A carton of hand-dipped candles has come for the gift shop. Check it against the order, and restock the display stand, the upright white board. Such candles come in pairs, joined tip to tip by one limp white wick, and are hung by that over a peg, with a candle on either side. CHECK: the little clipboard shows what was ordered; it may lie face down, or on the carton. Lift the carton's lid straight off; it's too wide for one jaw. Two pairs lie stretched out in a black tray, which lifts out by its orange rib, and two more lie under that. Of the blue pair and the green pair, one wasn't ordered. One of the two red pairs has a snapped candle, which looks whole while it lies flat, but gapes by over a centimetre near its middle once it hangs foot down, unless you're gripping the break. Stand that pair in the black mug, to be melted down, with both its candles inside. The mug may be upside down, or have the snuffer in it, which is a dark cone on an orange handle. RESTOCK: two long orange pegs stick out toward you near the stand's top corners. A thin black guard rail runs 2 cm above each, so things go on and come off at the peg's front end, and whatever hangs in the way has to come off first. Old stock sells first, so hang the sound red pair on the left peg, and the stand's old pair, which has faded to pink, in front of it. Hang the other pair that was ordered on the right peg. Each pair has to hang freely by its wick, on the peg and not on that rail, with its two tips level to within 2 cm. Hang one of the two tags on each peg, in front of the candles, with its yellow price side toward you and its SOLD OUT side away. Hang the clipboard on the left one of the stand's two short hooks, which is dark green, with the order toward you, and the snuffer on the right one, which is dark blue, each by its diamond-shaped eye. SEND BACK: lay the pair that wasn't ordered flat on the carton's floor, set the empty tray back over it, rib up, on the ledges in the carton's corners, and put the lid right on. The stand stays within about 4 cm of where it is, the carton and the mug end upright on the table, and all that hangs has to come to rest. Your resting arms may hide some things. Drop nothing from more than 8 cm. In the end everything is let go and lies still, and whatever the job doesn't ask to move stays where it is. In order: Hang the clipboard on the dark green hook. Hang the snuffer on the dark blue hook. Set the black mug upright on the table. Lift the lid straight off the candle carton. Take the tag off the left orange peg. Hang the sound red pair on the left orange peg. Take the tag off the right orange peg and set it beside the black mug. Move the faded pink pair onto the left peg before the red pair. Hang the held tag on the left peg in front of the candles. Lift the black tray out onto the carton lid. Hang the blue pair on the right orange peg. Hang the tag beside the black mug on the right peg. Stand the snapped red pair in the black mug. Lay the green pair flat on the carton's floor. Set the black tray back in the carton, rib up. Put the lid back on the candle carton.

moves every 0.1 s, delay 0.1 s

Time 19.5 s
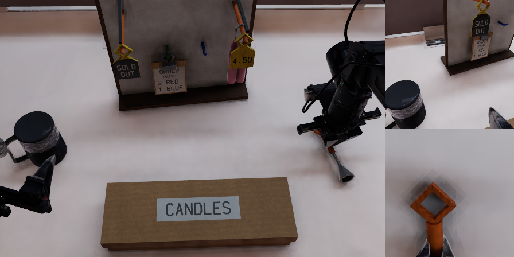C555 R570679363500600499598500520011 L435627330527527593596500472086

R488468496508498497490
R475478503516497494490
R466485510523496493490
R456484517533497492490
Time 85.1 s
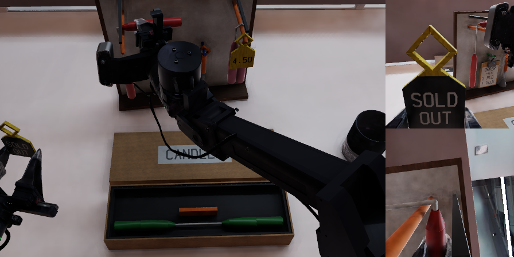C555 R474617388459500591513401506016 L434626330519501598598500481043

R511506501496511517490
R512510499495514526490
R507515497495514533490
R504516497495513537490
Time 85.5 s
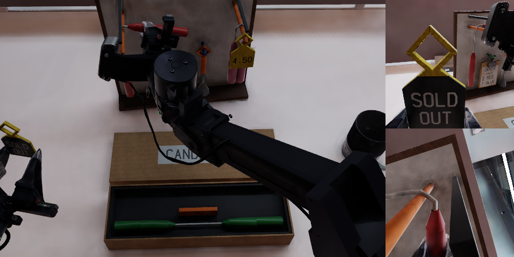C555 R477620389471498596534406508016 L434626330519501598598500481043

R500517497496510539490
R498517498496508540490
R496516499497506540490
R496516499497505539490
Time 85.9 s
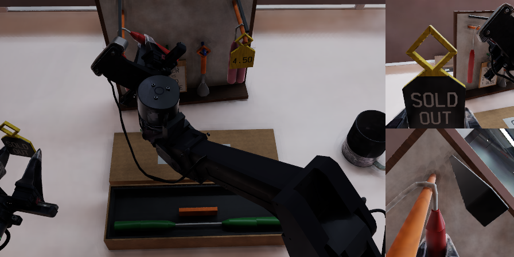C555 R476627388485492599573432506016 L434626330519501598598500481043

R495515499496502535490
R494514500496499532490
R493513500497497530490
R492512500497496529490
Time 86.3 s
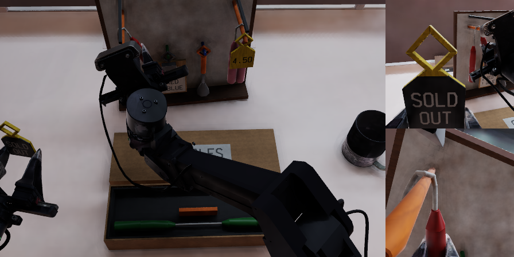C555 R473632387489491599593464508016 L434626330519501598598500481043

R493510499498496523490
R495508499498497517490
R497504499499498510490
R498502499499499504490
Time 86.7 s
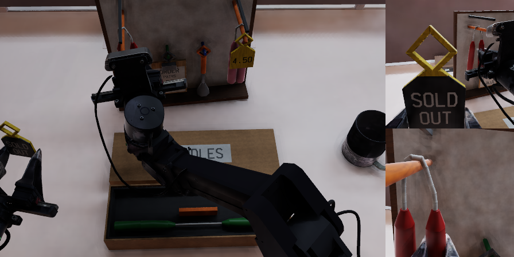C555 R471636388487490599599493512016 L434626330519501598598500481043

R499501499
hold
hold
hold
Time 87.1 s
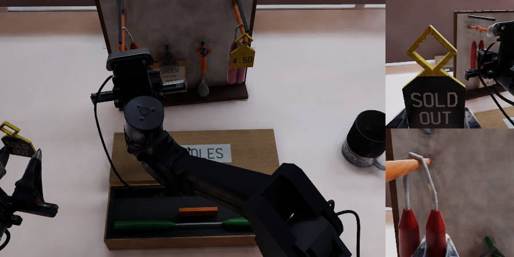C555 R471637388487490599599496513016 L434626330519501598598500481044

hold
hold
R500501500500500500514
R500501500500500500513
R500501500500500500510
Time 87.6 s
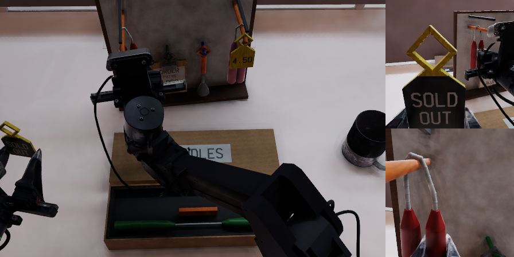C555 R471637388487490599599496513018 L434626330519501598598500481044

hold
hold
hold
R501500497
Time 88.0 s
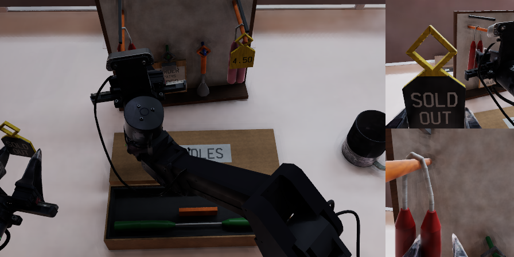C555 R471637388487490599599496513028 L434626330519501598598500481044

R501500494
R502499485
R504493477
R506491467
